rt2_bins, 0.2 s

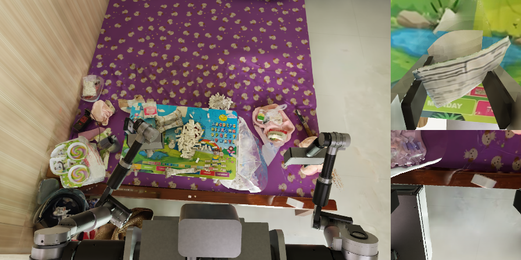R 385 -422 119, -2 0 -100, 1 -100 0, 82. L 463 244 45, -1 -1 -100, 7 -100 1, 30. Camera 20 29 1293, 41 0 -91, 2 -100 1

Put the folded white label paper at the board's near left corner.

0 128 128 128 128 128 128 2 127 129 127 128 129 128 178
